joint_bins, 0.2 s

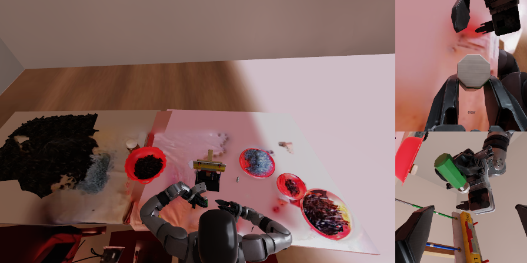R joints -31 -56 65 4 -77 1 -65, 209 -36 140, 17 96 24, -59 -10 80, 80. L joints -56 60 -47 -14 -63 54 -46, 214 31 116, -18 -74 -64, -90 -14 41, 21. Camera -116 58 1077, 65 3 -76, 6 -100 1

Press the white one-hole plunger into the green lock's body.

125 112 131 113 154 97 149 255 128 128 128 128 128 128 128 30
